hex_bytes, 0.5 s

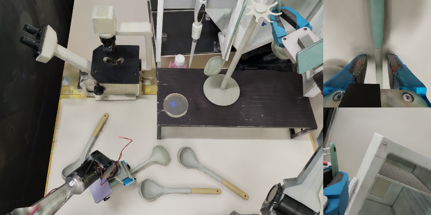R 330 512 533, -33 -8 94, 87 -41 27, 7. L -90 1032 200, 14 99 7, -48 1 88, 39. Camera 1046, 3 90 43, 100 -3 0

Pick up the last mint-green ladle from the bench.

8077AF803800800800FFF8007FE7FB80A80B801FFF
